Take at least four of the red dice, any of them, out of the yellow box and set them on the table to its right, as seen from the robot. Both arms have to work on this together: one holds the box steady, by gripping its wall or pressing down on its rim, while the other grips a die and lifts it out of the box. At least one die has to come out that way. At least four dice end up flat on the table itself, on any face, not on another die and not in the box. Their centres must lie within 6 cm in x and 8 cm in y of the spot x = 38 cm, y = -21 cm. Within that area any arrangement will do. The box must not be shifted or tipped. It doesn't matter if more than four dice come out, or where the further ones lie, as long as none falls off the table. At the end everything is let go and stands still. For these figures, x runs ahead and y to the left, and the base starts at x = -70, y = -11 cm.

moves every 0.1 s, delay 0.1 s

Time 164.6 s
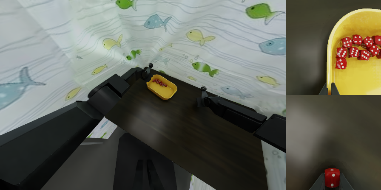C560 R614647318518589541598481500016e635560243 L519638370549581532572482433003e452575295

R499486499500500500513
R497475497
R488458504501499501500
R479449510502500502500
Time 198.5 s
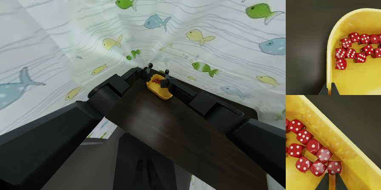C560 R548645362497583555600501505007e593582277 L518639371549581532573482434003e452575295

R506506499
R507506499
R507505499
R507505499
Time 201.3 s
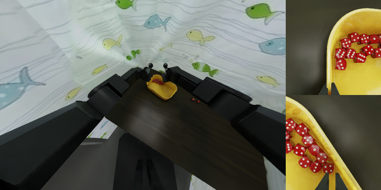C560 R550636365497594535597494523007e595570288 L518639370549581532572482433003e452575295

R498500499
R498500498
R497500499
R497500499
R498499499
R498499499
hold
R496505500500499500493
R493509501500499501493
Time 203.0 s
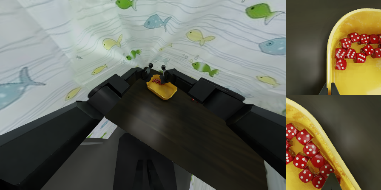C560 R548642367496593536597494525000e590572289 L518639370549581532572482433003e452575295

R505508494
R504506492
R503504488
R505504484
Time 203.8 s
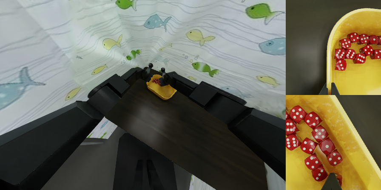C560 R546644361495593536596496526000e593574286 L518639370549581532572482433003e452575295

R512504491
R512504494
R512504496
R512504496
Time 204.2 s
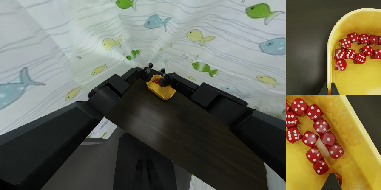C560 R546644360494593536596496526000e594575284 L518639370549581532572482433003e452575295

R512504496
R512504496
R511504497
R508503497
R505503498
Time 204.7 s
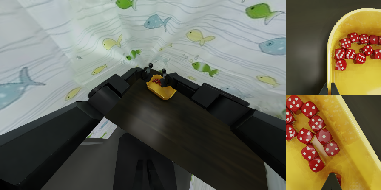C560 R548644359495593536596495526000e595575284 L518639370549581532572482433003e452575295

R504503498
R503503498
R503503498
R503502498
R503502498
R503503498
R502502499
R502502498
R502502499
R502502499
R502502499
R502502499
R502494499
R502486499
R502483497503505502529
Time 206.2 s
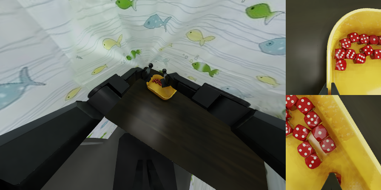C560 R550644358497594534597495524000e596575283 L518639370549581532572482433003e452575295

R497481496508510505529
R488479496509508507521
R484477498509506508500
R482479508508503506500
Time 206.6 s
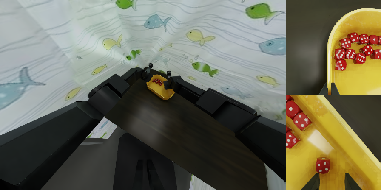C560 R555644352500593537600496509027e599577278 L518639370549581532572482433003e452575295

R481486513506499504500
R481490515504498502500
R482491513503499502500
R480489513504498503500
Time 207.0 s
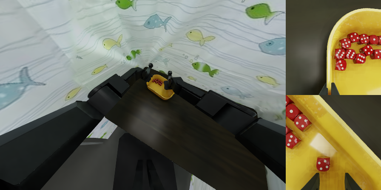C560 R555644352500592539600497505027e600579276 L518639370549581532572482433003e452575295

R478486513504497503500
R481486512503498503500
R481486512504498503500
R481485513504498503500
R481486512503498503500
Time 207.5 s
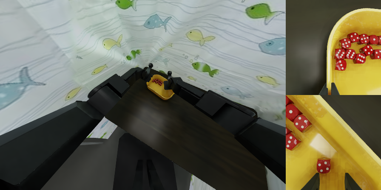C560 R554644352500592540600498506027e599579276 L518639370549581532572482433003e452575295

R484489509503498502500
R492491507
R498492506
R498494504
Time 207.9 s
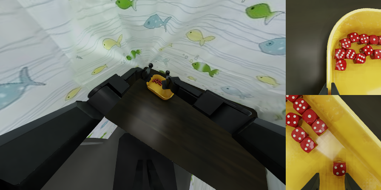C560 R550643353498591541600499507027e597580277 L518639370549581532572482433003e452575295

R499497502
R499498501
R499498501
hold
R499498501
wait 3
R505497495500500501508
R511495491500500501508
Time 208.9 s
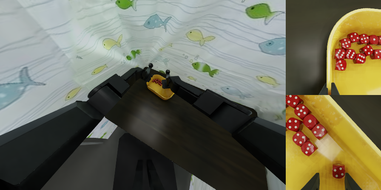C560 R550642354497591542600499507029e598579277 L518639370549581532572482433003e452575295

R510497491500501500505
R515505496
R509513497
R507517497497501499500
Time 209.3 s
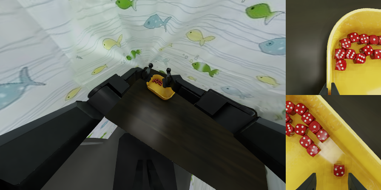C560 R550638355496590544600501508034e599579277 L518639370549581532572482433003e452575295

R508519498497501499500
R505516497497501499500
R501514497497501500500
R501514498
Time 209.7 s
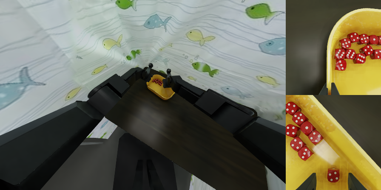C560 R551641356497590544600499508034e598579277 L518639370549581532572482433003e452575295

R502516498497502500500
R504514497497502500500
R503512497
R504512498
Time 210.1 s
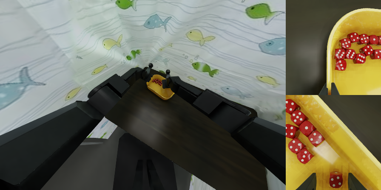C560 R551643357497590544600499508034e597580277 L518639370549581532572482433003e452575295

R503511497498501500474
R502510496498501500474
R502508496498501500486
R503508496498501500495
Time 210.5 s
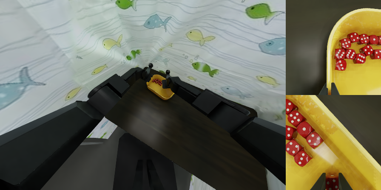C560 R551645357497590544600499508014e596580278 L518639370549581532572482433003e452575295

R502508495498501500495
R503508495498501500495
R503506497498501500504
R503505497
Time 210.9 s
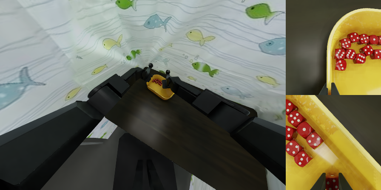C560 R551645357497590544600500508014e596580278 L518639370549581532572482433003e452575295

R503505497
R503504498
R503504497
R502504497
R502504497
R502504498
R502504498
R502504497
R502504497
R502504497
R502504497
R502503498499500499514
R501502498499500499514
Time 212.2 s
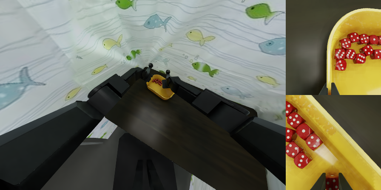C560 R551645357497590544600500507015e596580278 L518639370549581532572482433003e452575295

R500503497499500500509
R495501497
R496500497
R495500498
